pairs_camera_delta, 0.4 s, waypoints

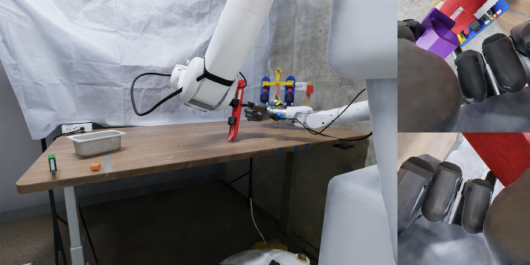R 184 -118 971, -88 18 -43, 43 -7 -90, 50, tips -75 -136 221, -74 -198 222, -31 -144 124, -10 -148 122, 4 -150 111. L 148 -231 948, 99 11 12, -14 12 98, 39, tips -54 138 227, -53 188 229, -23 143 133, -3 147 129, 11 154 117. Camera 228, 0 -98 -20

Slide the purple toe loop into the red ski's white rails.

R: position x=+0 y=+0 z=+0 rotation rx=+0.0 ry=+0.0 rz=-0.1 grip=-46 thumb thumb_x=+0 thumb_y=+0 thumb_z=+0 index index_x=+0 index_y=+0 index_z=+0 | L: position x=+13 y=+1 z=+4 rotation rx=+0.7 ry=+1.0 rz=-1.2 grip=-39 thumb thumb_x=+0 thumb_y=+0 thumb_z=+0 index index_x=+0 index_y=+0 index_z=+0 middle middle_x=+0 middle_y=+0 middle_z=+0
